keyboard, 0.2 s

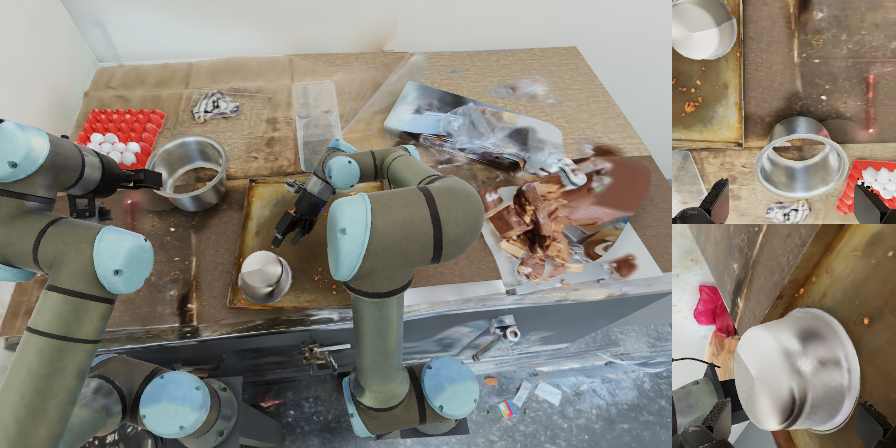R -152 953 503, -53 61 -58, 42 79 45, 88. L -403 619 461, -2 88 48, -100 0 -5, 87. Camera 1051, -1 86 51, 100 1 0

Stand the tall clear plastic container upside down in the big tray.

R> d11 r2 w13 i3 x40 L> d7 f9 w17 k2 q3 l2 x40
